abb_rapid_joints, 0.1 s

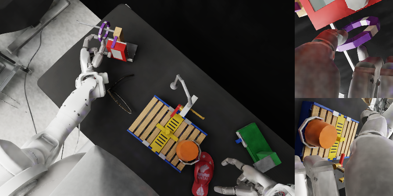R joints 114 -70 -28 101 -55 48 -8, 348 -230 242, -63 37 -69, -76 -8 65, 94, tips -57 -47 198, -57 -158 195, -19 -80 96, 0 -82 92, 20 -87 81. L joints 5 -12 102 76 -77 -42 14, 448 475 133, 100 7 5, -6 96 -27, 25, tips -42 83 195, -40 115 196, -17 78 100, 1 80 93, 21 83 84. Camera 261 25 998, 15 14 -98, 68 -73 0
T_ROB_R: MoveAbsJ [113.8,-70.0,-27.9,100.7,-55.4,48.0,-8.1], vmax, fine, tool0;
T_ROB_R: g_MoveTo 93.9;
T_ROB_R: Set_thumb [-57.2,-47.1,197.5];
T_ROB_R: Set_index [-56.6,-157.8,195.4];
T_ROB_R: Set_middle [-19.2,-79.7,96.3];
T_ROB_R: Set_ring [0.2,-82.2,92.4];
T_ROB_R: Set_little [20.1,-87.5,80.8];
T_ROB_L: MoveAbsJ [4.5,-11.7,102.4,76.5,-77.1,-41.9,14.1], vmax, fine, tool0;
T_ROB_L: g_MoveTo 25.2;
T_ROB_L: Set_thumb [-42.2,83.2,195.3];
T_ROB_L: Set_index [-39.9,114.8,195.6];
T_ROB_L: Set_middle [-16.7,78.4,100.4];
T_ROB_L: Set_ring [1.1,79.8,92.9];
T_ROB_L: Set_little [20.8,82.6,84.4];

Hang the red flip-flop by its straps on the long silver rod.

T_ROB_R: g_MoveTo 94.0;
T_ROB_L: MoveAbsJ [3.2,-10.4,104.0,77.8,-78.4,-40.9,14.2], vmax, fine, tool0;
T_ROB_L: g_MoveTo 28.2;
T_ROB_L: Set_thumb [-42.0,83.6,195.1];
T_ROB_L: Set_index [-39.7,114.2,195.4];
T_ROB_L: Set_ring [1.2,79.7,92.9];
